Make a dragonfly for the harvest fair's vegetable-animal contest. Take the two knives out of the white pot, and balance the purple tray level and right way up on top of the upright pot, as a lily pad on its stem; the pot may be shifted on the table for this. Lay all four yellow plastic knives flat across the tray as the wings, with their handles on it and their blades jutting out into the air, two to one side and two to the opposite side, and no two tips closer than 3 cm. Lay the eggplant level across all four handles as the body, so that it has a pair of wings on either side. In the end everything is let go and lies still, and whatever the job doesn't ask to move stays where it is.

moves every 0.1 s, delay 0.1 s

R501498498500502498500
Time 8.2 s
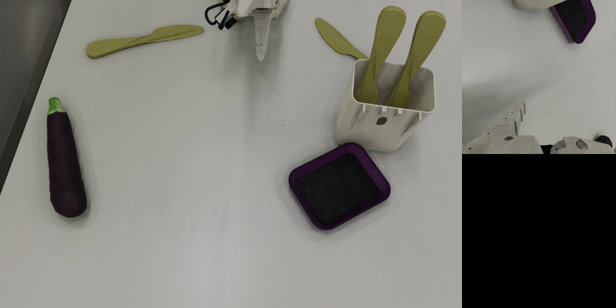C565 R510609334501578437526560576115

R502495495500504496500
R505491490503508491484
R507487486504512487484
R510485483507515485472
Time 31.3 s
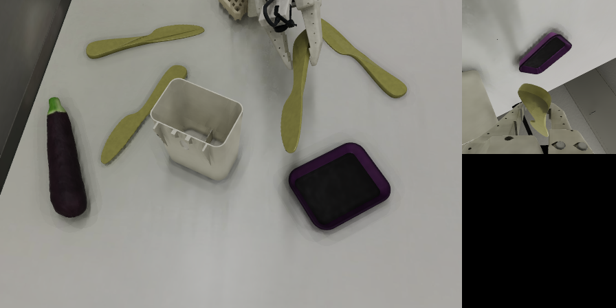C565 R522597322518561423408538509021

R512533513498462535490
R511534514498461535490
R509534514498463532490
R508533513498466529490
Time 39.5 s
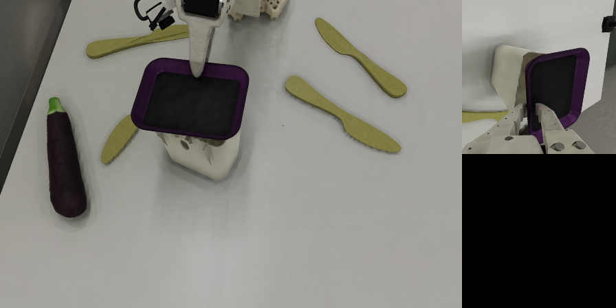C565 R492589314483582446518557580009

hold
hold
hold
hold
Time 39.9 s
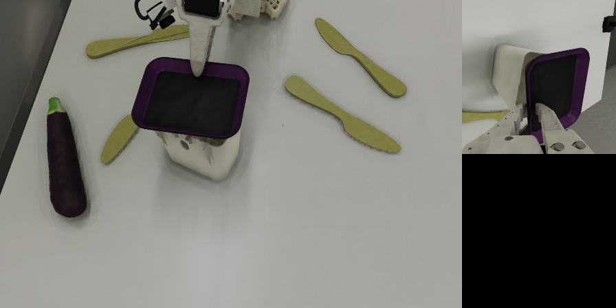C565 R492589314483582446518557580009

hold
hold
R500501500
R500502500
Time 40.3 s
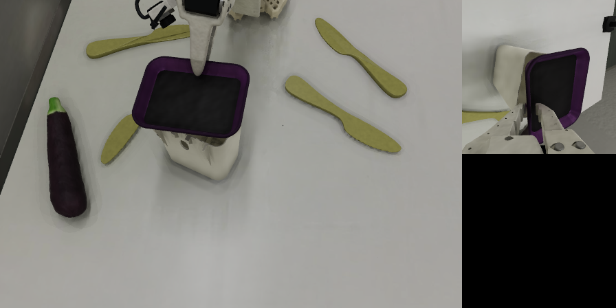C565 R492589314483582446518557580009

R500505500
R500507501
R500509501
R500509501
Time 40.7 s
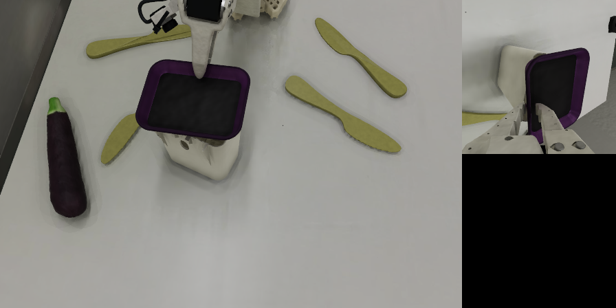C565 R492592315483583447518555581009

R500506501499500501506
R500502500
R500501499499500500514
R500501499499500500509
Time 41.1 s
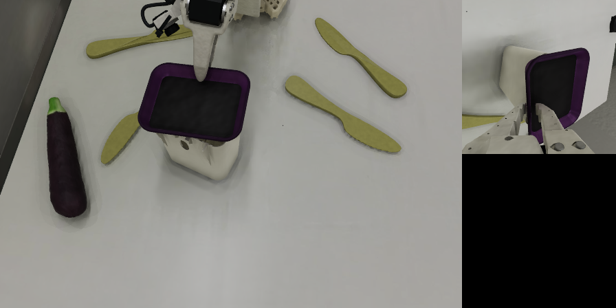C565 R493593316483582446518557580011

R500500501500500500506
R501498502
R500492509502497502500
R499488515503495505500
